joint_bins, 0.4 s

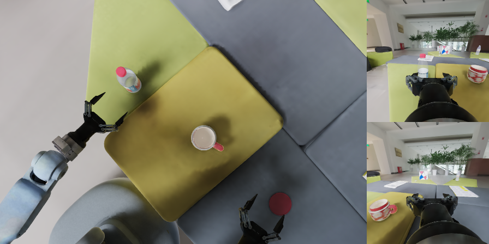R joints -73 82 31 116 7 -24 -7, 545 -194 219, 96 17 -23, 17 -98 0, 103. L joints 98 -80 -54 -117 -20 7 10, 401 399 157, 96 10 -26, 10 -99 0, 103. Camera 484 141 1059, 4 5 -100, 73 -68 0

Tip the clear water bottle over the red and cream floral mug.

128 128 128 128 128 128 128 255 128 138 140 133 118 122 99 255
